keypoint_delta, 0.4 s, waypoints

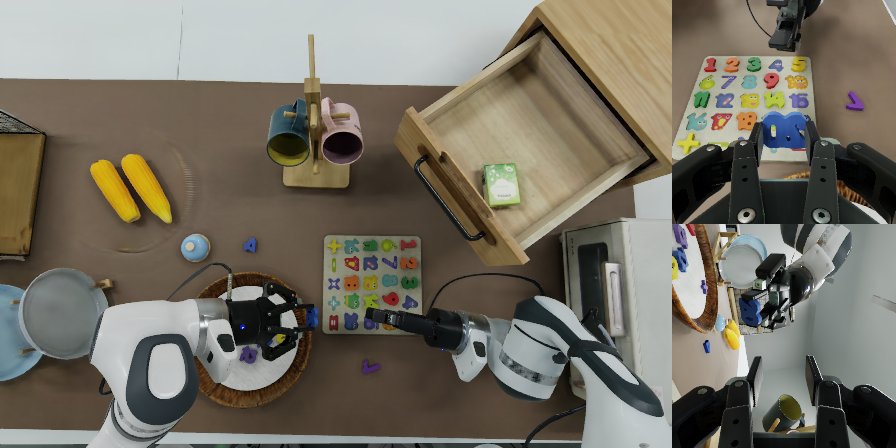R 73 702 -68, -96 -20 22, 20 -98 0, 41. L -56 723 -75, 80 60 1, 1 1 -100, 38. Camera 859, 0 99 15, 100 0 0

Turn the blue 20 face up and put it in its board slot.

R500500500501496500499504500 L535517503543404546542404471
